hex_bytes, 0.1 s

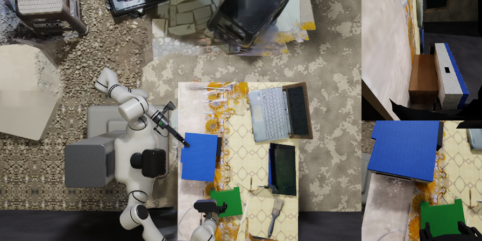R 158 1857 -452, 22 96 18, 97 -24 9, 61. L 15 1917 -167, 74 0 -67, 0 -100 0, 35. Camera 1998, -1 100 -3, 100 1 0

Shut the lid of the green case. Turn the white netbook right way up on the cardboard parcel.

8008008008008008000018008008008008008009BE
